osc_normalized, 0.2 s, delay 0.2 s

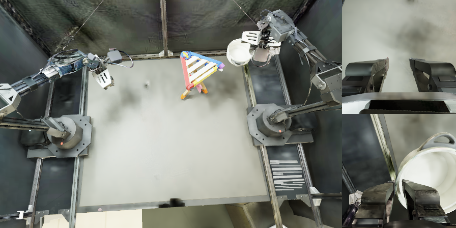R 288 -386 197, 3 0 -100, 24 97 1, 8. L 213 257 147, 11 -23 -97, -89 -46 1, 30. Camera -283 1 1022, 34 -1 -94, -5 -100 -1

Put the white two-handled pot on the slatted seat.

[-0.034, 0.098, 0.201, -0.004, 0.037, -0.007, 1.00, 0.000, 0.000, 0.000, 0.000, 0.000, 0.000, 0.10]
